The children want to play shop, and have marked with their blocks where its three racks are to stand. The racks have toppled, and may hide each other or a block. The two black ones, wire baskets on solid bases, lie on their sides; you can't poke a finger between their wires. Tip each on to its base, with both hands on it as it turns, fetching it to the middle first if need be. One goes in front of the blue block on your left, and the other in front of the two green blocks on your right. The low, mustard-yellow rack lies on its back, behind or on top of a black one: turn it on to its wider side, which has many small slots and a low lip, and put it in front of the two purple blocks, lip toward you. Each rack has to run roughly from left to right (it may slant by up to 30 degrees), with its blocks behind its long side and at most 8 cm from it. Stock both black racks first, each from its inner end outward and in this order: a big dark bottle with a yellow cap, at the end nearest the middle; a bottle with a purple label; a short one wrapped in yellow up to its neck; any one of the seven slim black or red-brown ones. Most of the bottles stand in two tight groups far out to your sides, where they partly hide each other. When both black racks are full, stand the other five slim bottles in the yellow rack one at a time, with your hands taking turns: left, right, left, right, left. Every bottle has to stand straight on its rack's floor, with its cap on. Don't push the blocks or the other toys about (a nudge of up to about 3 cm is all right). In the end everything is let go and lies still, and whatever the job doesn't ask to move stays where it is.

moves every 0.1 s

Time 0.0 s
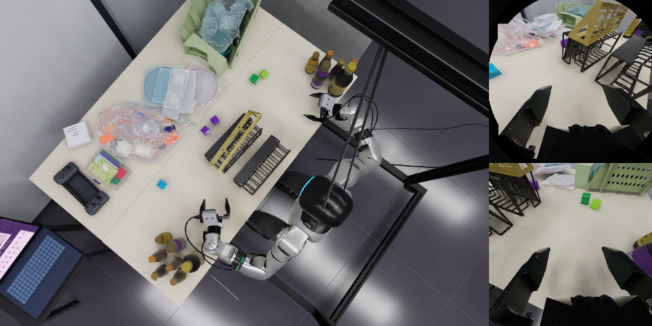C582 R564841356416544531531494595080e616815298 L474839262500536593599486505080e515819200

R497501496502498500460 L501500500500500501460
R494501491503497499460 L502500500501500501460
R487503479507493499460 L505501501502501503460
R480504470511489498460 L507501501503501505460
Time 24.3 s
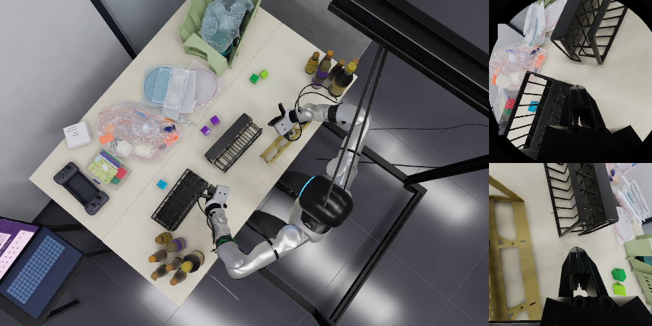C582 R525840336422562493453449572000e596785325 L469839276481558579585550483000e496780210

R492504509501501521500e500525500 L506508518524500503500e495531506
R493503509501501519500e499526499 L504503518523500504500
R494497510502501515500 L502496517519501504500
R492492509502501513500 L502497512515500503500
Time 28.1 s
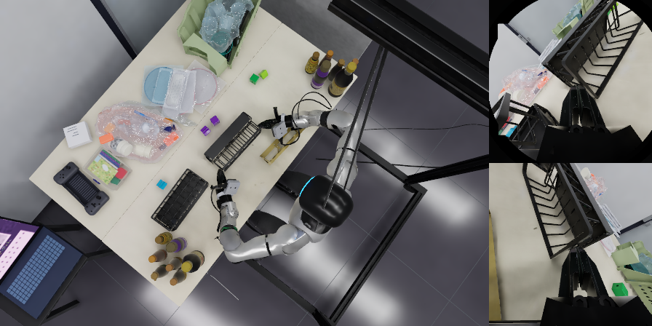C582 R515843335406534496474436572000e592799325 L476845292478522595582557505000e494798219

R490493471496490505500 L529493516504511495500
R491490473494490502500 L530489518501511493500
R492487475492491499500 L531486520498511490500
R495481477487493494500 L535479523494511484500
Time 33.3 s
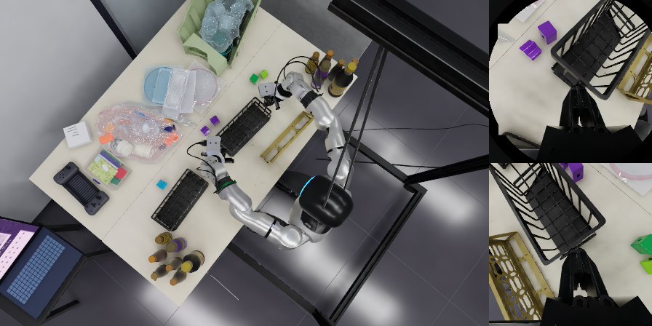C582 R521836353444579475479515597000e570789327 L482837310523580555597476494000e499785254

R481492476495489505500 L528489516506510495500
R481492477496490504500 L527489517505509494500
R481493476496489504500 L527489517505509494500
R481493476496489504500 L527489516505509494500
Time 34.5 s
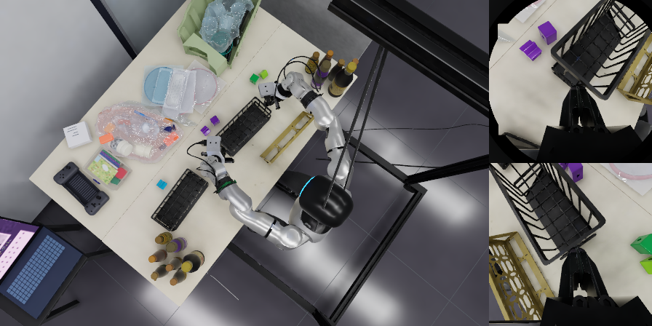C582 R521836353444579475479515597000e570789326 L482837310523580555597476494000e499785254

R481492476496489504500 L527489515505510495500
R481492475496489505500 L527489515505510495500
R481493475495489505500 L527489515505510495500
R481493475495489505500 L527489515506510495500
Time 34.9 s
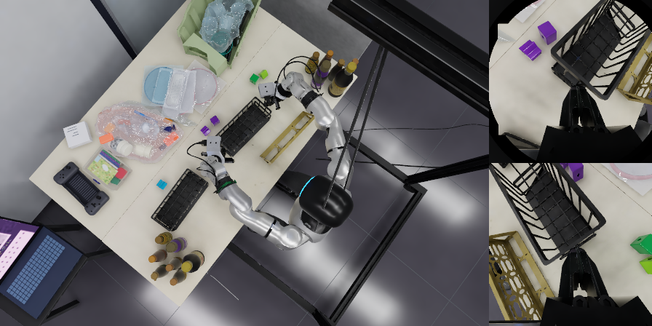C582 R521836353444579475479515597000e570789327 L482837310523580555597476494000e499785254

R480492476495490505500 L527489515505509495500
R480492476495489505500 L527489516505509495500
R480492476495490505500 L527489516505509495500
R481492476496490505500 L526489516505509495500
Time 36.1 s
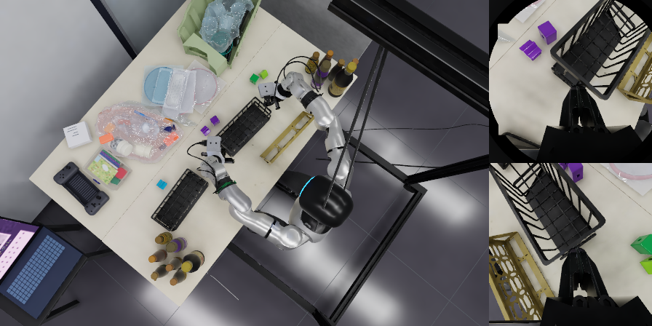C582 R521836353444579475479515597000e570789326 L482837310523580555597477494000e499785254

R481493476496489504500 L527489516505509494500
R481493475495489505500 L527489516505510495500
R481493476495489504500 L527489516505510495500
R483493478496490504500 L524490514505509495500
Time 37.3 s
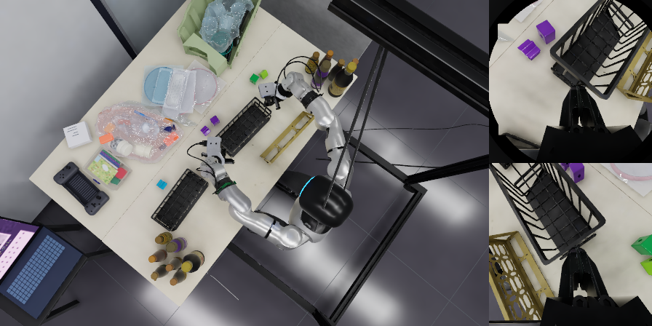C582 R521836353443578474478516596000e570789327 L483837309524580555597476493000e498785253

R502496502 L498496498
R507488508503500497534 L492491494502499501500
R512481512507500495534 L485487491504497502500
R516475513511501490524 L481482491509494504500
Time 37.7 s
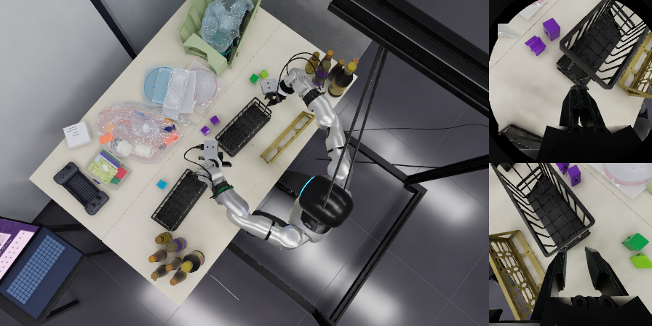C582 R524830356444580478479512597030e571786327 L479836306522579557597476495000e496784249

R516473511513501486506 L480479496512492505500
R509478502514499485500 L480477498515490506500
R505486495515496484500 L481478499515490506500
R497496485514492485500 L480479498516490506500
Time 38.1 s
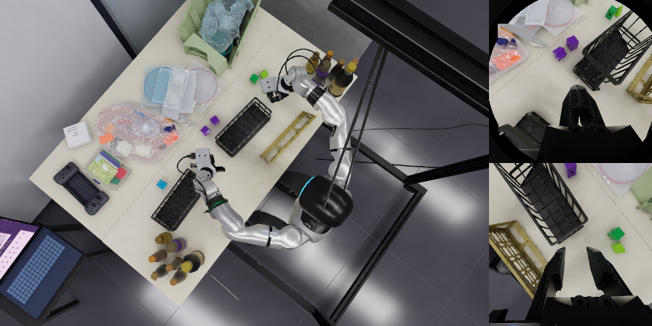C582 R526822356457589489476500597032e574778327 L470830303508570571599484505000e492781238

R490501478514489485500 L480478499516490506500
R487504475514488486500 L480476498517489506500
R485504475514487486500 L480474496517489506500
R485503475514487487500 L483472493516489507500
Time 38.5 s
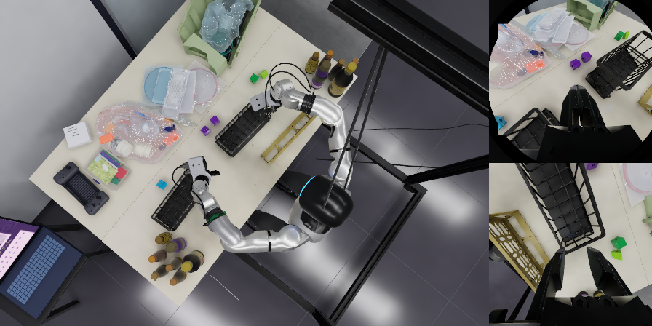C582 R521823346472596497460492591032e571774326 L462824299492557582598489517000e491782228

R485502477515488487500 L485469491515489508500
R485501478515488488500 L487468488515489508500
R485501478516488488500 L489468487515489508500e505503471
R486500481515489489500 L490469487515489508500e506504474
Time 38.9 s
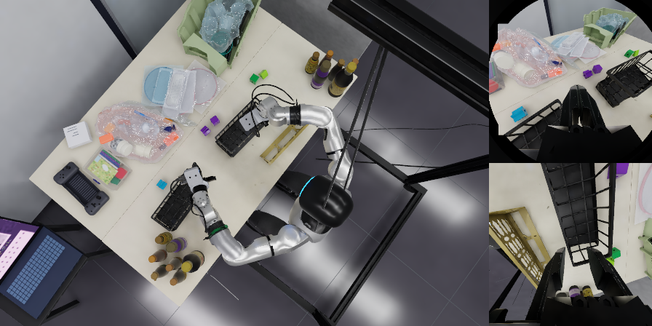C582 R516824336486599507444486581032e562772323 L456817293474543586595494532000e493782218

R488499484514491490500 L491469490513491508500
R490498490512493492500 L492469494512493508500
R492498493510495494500 L493476494509494506500
R493498496509496496500 L494481494508495505500
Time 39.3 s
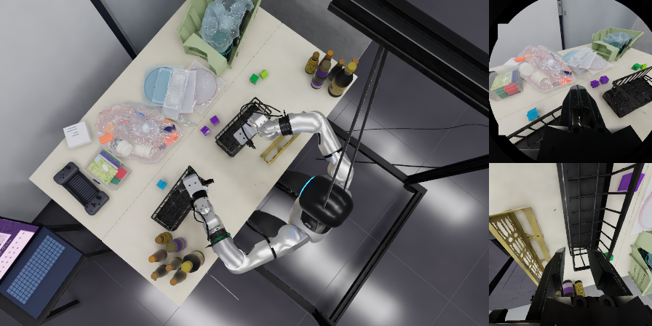C582 R512825330495599516434485573032e555771318 L453810289463531587592498540000e494782212

R493498498508497497500 L495484495507496504500
R493497499507497498500 L496486496506496504500
R494497500507497498500 L496486496505496503500
R495496502506498499500 L497488497504497502500
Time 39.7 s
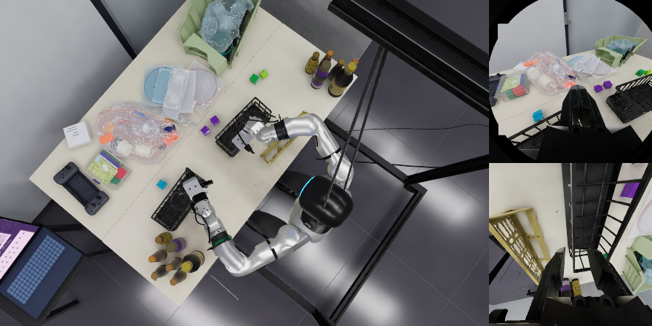C582 R511826327498598520430484569032e552772316 L451807288458525587590499544000e495782210

R495497502506499499500 L496489497504498502500
R494499502506499500500 L496489497504497502500
R495499502506499500500 L496489497504497502500
R496497504505500501500 L498491499503498502500
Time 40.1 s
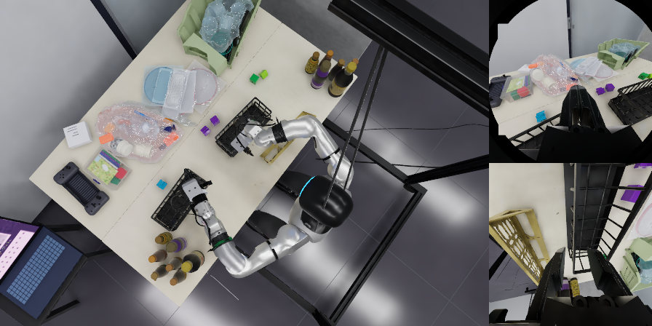C582 R510827326499598522428484568032e550772315 L450805287455522586589500546000e496782209

R497497505504500500500 L499493500
R497496505504500501500 L499494500
R497496506504500501500 L499495500
R497496505504500501500 L499494500
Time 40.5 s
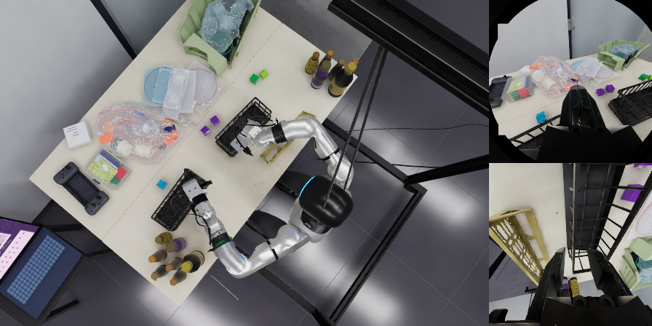C582 R510827326499597523428483568032e550772315 L450804287454521586588500547000e496782209

R498496504503500501500 L499496500
R499497503 L499497500
R499499502
hold
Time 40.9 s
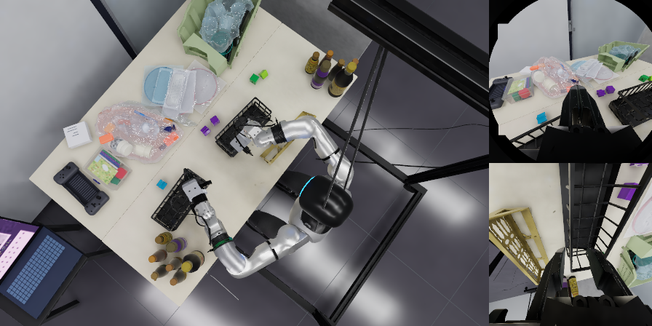C582 R509826327498597525429481567032e550772315 L450804287454520586588500547000e496782209

hold
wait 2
R500505499498500497500
R500510498495500495500
R500518498492500492500
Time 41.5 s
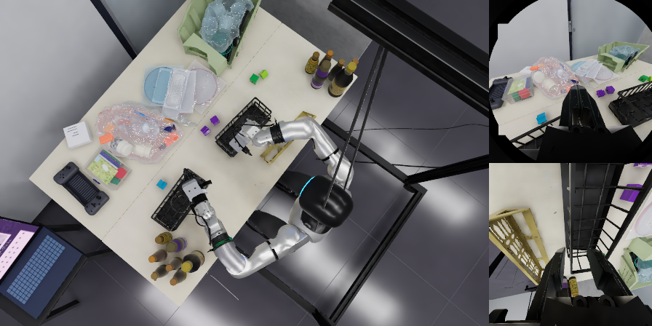C582 R509828327501598522428486568032e548773314 L450803287454520587588500547000e496782209

R501522498491500491500
R501517500493500493500
R502513502495501495500
R502512501496501496500
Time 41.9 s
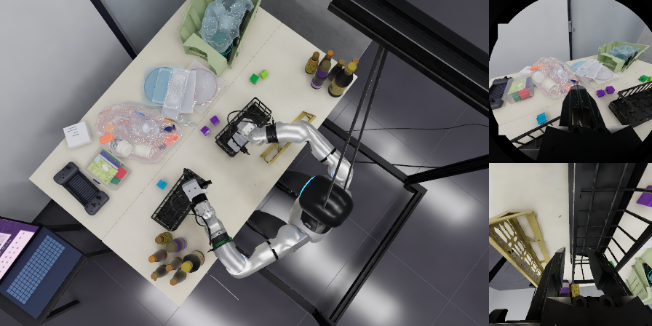C582 R509833326509599515427496569032e546777312 L450803287454520587588500547000e496782209

R502509500498500497500
R502507501499500498500
R502506500499500498500
R502505500499500498467
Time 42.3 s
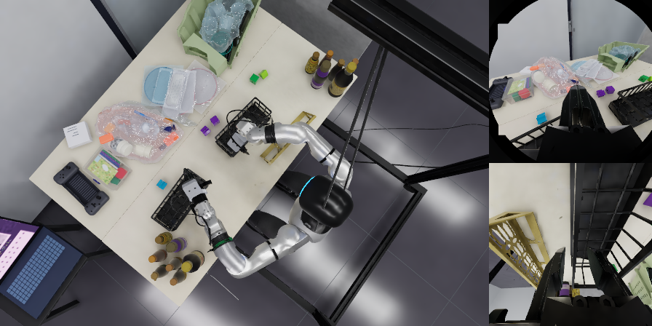C582 R509835326510599513427498568026e545779311 L450803287454520587588500547000e496782209

R501503500499500498467
R502503500499500499481
R501503501
R502503500e499497498
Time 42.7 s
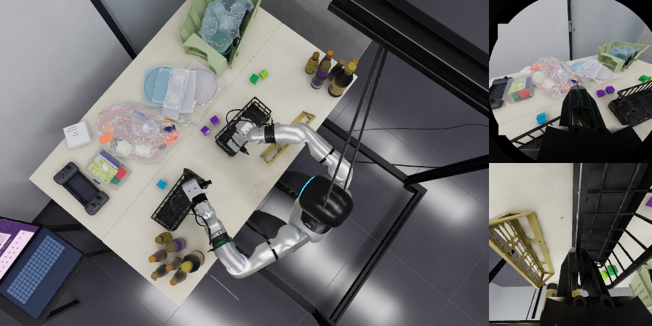C582 R509836326511599512427500568002e544779311 L450803287454520587588500547000e496782209

R502503500e499497498
R502499500
R501495499
R501491499
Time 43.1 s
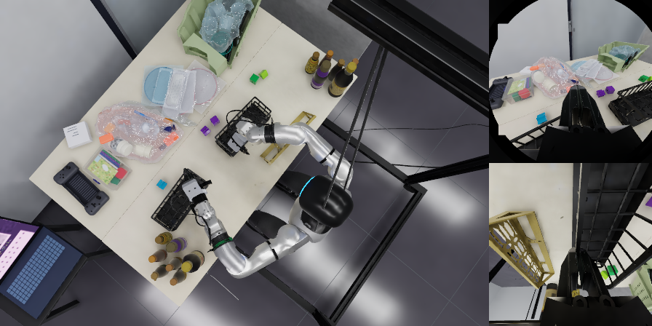C582 R509835326511599512427500568002e544778311 L450803287454520587588500547000e496782209

R500488500
R499489500
R498491502
R498493502
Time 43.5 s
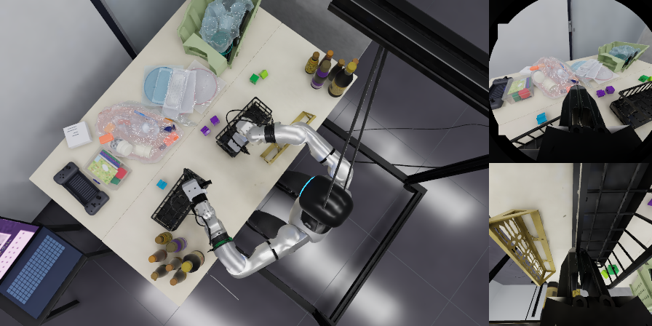C582 R510834326513599511427502568002e545777311 L450803287454520587588500547000e496782209

R498493501
R498494501
R498494501
R498496501
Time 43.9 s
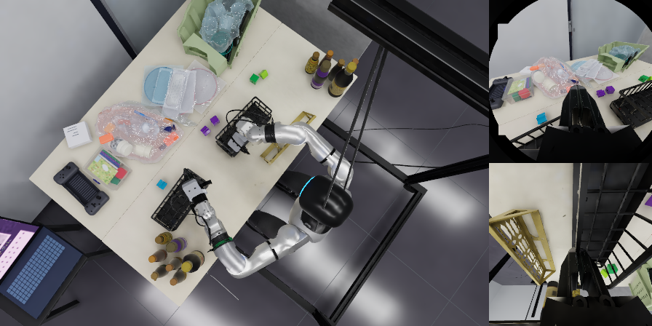C582 R510833326512599511426501568002e545777311 L450803287454520587588500547000e496782209

R499497502
R499498501
hold
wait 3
R504500506
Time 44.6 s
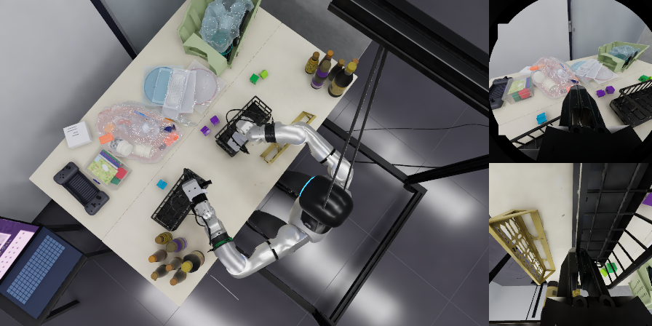C582 R510832326512599512427501568002e545776311 L450803287454520587588500547000e496782209

R509500511501501500498
R517501521
R523502526501501499498
R522502526501501499498
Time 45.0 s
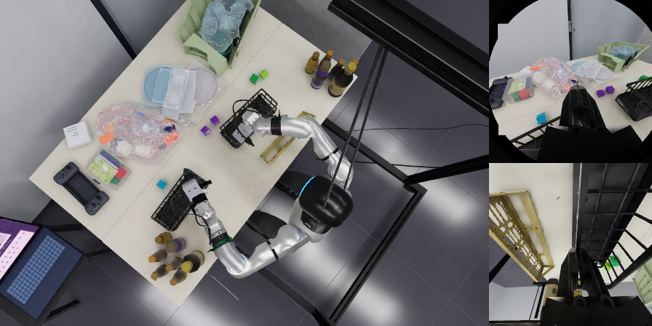C582 R516832335511599512430499571002e550775316 L450803287454520587588500547000e496782209

R523503525501500499498
R524503527501500500498
R527503530501501500498
R516503518
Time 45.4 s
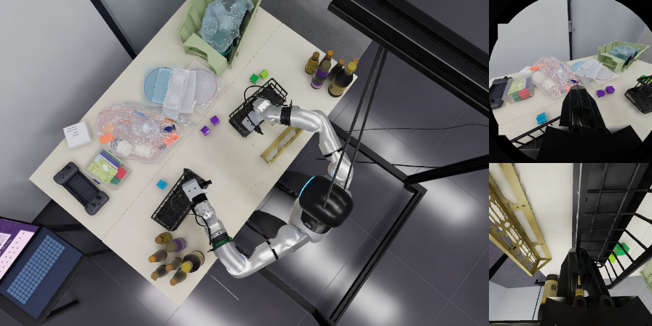C582 R524832345511598513432498573002e558774321 L450803287454520587588500547000e496782209

R516503517
R520502521500499499498
R528501529501501499498
R519501519
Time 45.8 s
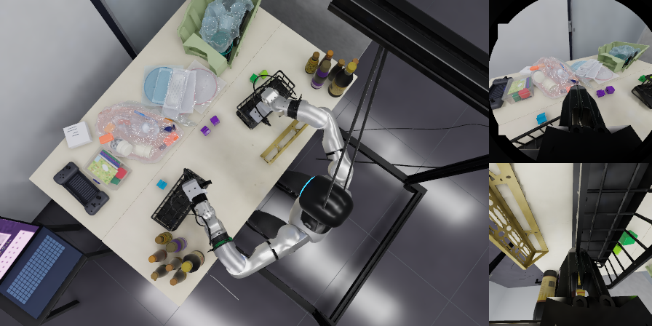C582 R532831353511598514433497574002e563774323 L450803287454520587588500547000e496782209

R518502518500500500498
R519502519499500500498
R523502523
R518501518500501499498
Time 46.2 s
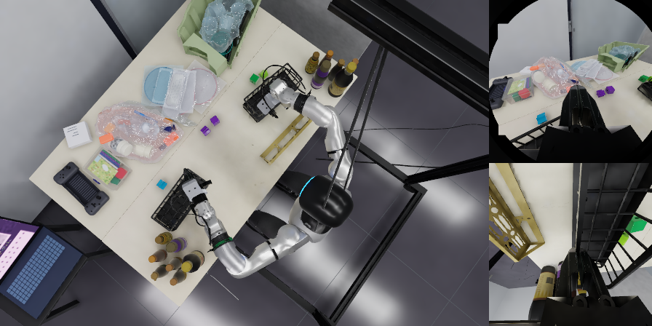C582 R538831360511598513434497575002e566775325 L450803287454520587588500547000e496782209

R514504513
R511507511
R511508509499501500498
R509507508
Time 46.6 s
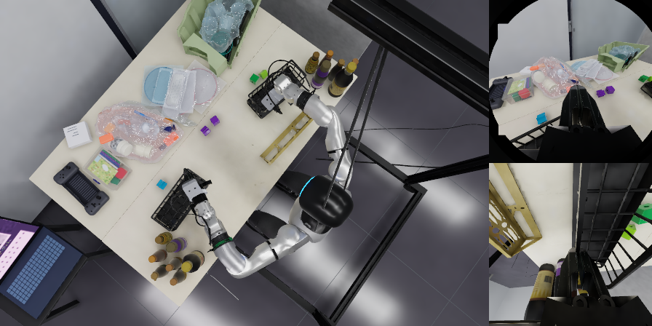C582 R542833364512598513434498575002e568777325 L450803287454520587588500547000e496782209

R505505505
R503506503
R501508501
R500510499
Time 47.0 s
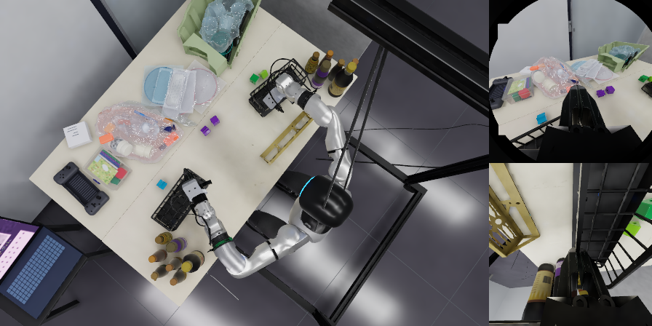C582 R543834365512598513435498576002e568778326 L450803287454520587588500547000e496782209

R499511499
R499508499
R499505499
R500505498499500500522
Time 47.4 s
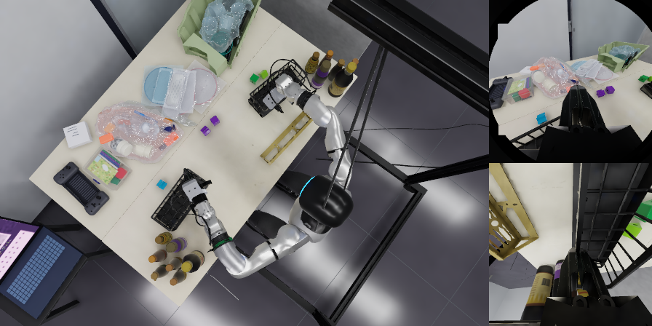C582 R543836366511598514434496575005e567779326 L450803287454520587588500547000e496782209

R500504498499500499522
R501505497498500499515
R502505497
R502505497
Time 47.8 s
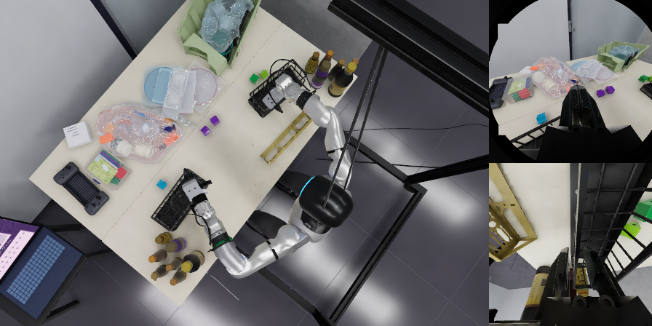C582 R543836366511598514435496576022e567779326 L450803287454520587588500547000e496782209

R501503497
R501502498
hold
hold
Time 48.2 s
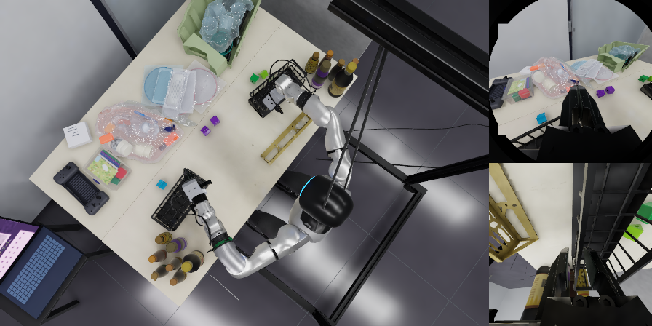C582 R543837365511599513434497575022e568779326 L450803287454520587588500547000e496782209

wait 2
R500496500502500501500
R499491500503500502500
R498481499506500505500
R497474498509500508500
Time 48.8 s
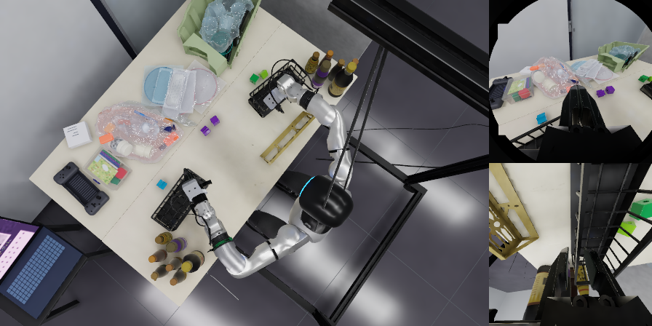C582 R543832365506598517436491576022e571776326 L450803287454520587588500547000e496782209

R496475487507502510517
R492481475503503511517
R489489464498505512509
R486493458495506513500
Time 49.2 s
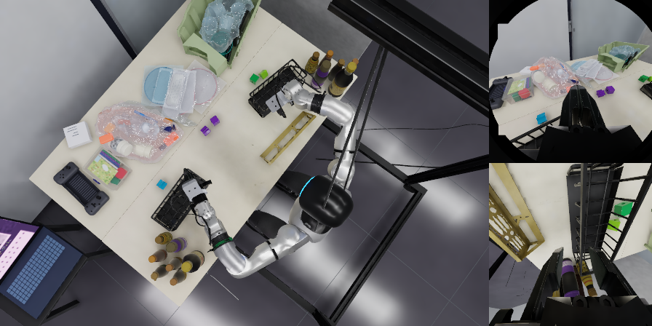C582 R542825358494598520443480579038e581769325 L450803287454520587588500547000e496782209

R488497463494505510500
R490497463494504510500
R490497461495503510500
R491497464495503509500
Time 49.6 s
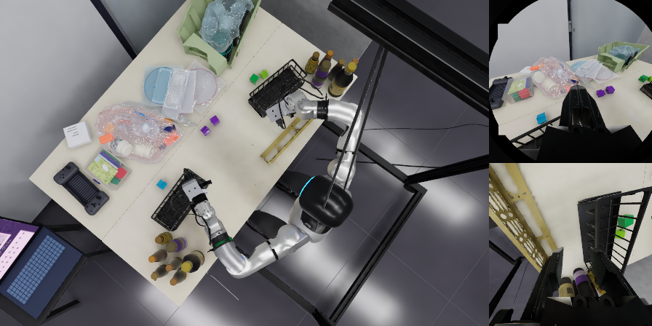C582 R540825345484598514451480585038e585768325 L450803287454520587588500547000e496782209

R496500463497498505500
R501502462499494502500
R504503464500493500500
R507504464501490498500
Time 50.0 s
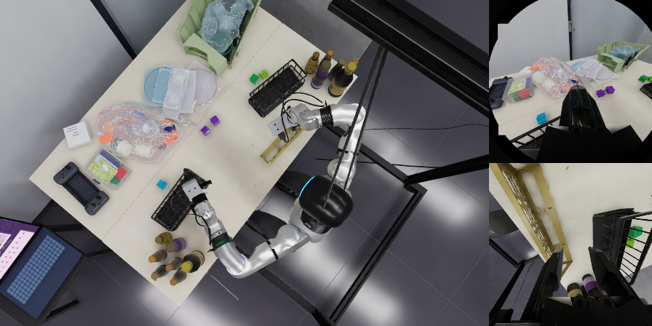C582 R541826333482598511447481583038e587768324 L450803287454520587588500547000e496782209

R510506465503489497500
R511507466503488496500
R508505476502491497500
R506505481502492497500
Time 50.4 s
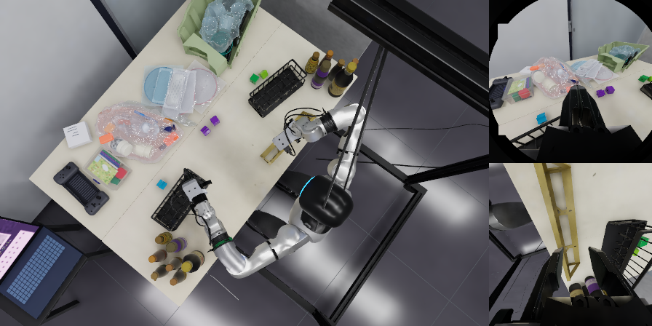C582 R544828323484598511438481576038e587767324 L450803287454520587588500547000e496782209

R505505484502493497500
R506506484502494497500
R506506486501495497500
R505506488500495498500
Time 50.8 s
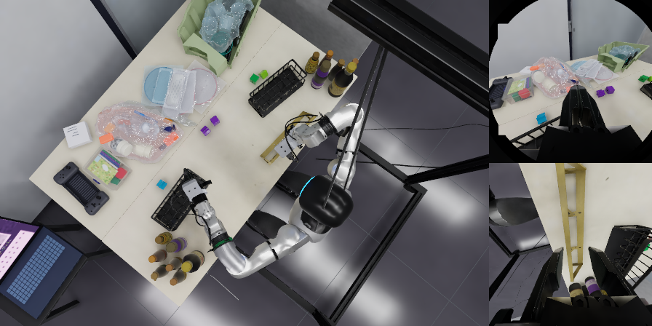C582 R546829318486598512432482571038e585767324 L450803287454520587588500547000e496782209

R504505490500496498500
R503504492500497499500
R503504493501497499500
R502506493501497499500
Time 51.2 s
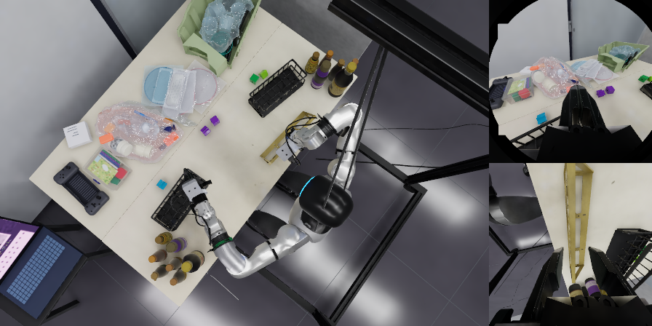C582 R547830316486598512430482569038e584768324 L450803287454520587588500547000e496782209

R502507493500497498500
R502505495
R501503498
R501502498
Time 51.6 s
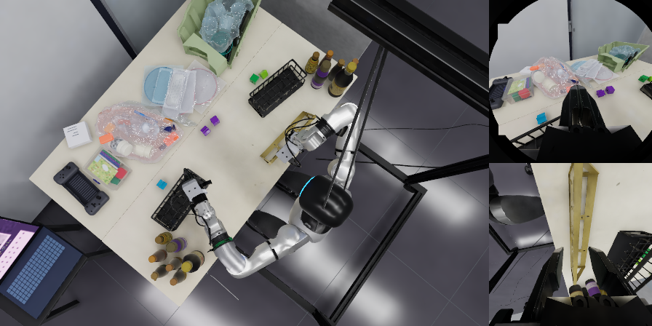C582 R547832315488598512429483568038e583768325 L450803287454520587588500547000e496782209

R501502498
R501502498
R501502499
hold
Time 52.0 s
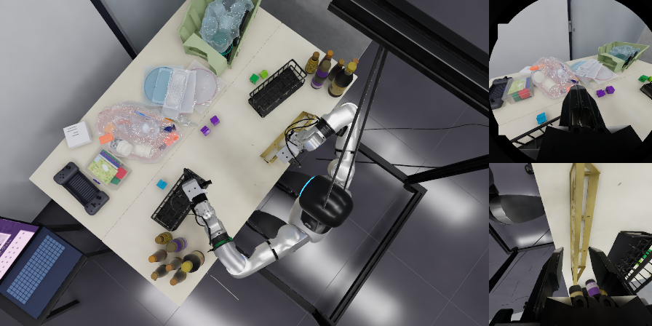C582 R547832314488599512429483568038e583768325 L450803287454520587588500547000e496782209

hold
hold
hold
R499507500
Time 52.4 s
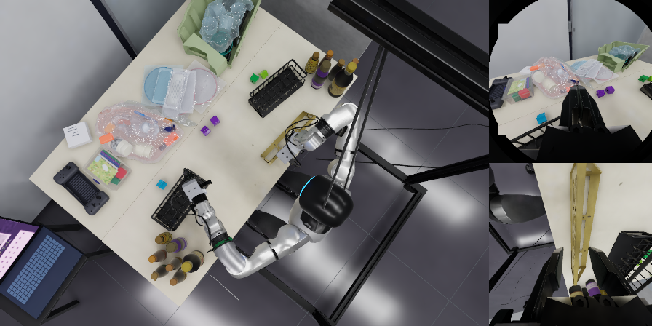C582 R547833314488599512428483568038e582769325 L450803287454520587588500547000e496782209

R498514501
R497523502
R495528505
R495526505
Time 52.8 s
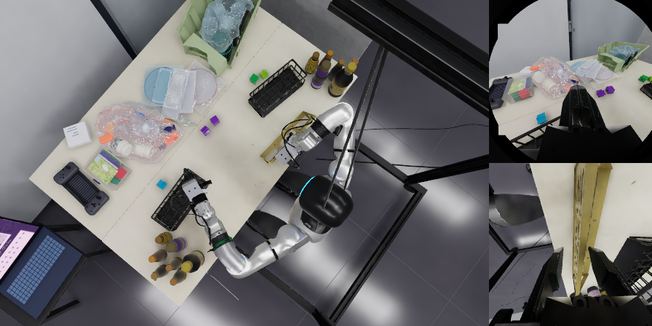C582 R547841314489599511428484567038e580773326 L450803287454520587588500547000e496782209

R495522506
R497515505
R498510504
R501505500501500501484
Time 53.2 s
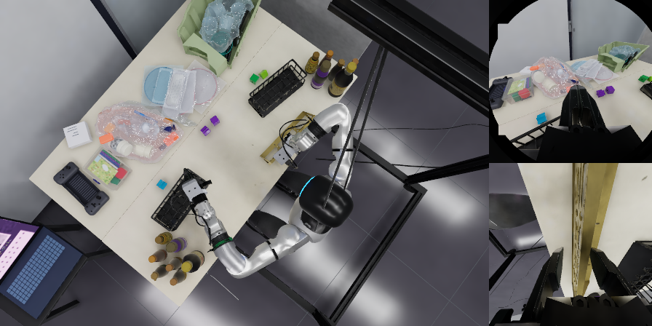C582 R546846316488599512428483567035e578776327 L450803287454520587588500547000e496782209

R504502497501500501484
R507497495500500500468
R507494494500500499476
R505494497500500499489
